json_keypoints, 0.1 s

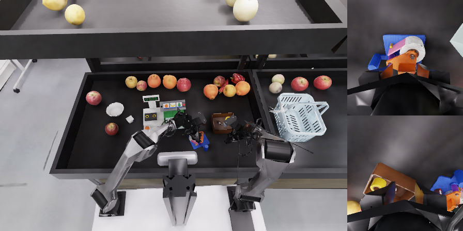R 321 -316 118, 38 10 -92, -52 84 -12, 35. L 355 -129 78, 8 -37 -93, 94 33 -5, 49. Camera -160 -4 1084, 54 0 -84, -3 -100 -2
{"right": {"points": [275.4, -328.0, 228.6, 334.8, -339.1, 121.4, 306.2, -293.1, 114.7]}, "left": {"points": [344.8, -85.4, 189.7, 387.0, -117.9, 76.8, 322.4, -140.7, 80.1]}}

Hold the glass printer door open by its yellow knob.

{"right": {"points": [267.5, -330.5, 220.2, 333.4, -354.6, 118.9, 302.4, -311.0, 103.7]}, "left": {"points": [352.9, -66.7, 233.5, 402.2, -100.3, 124.8, 346.1, -127.7, 125.8]}}
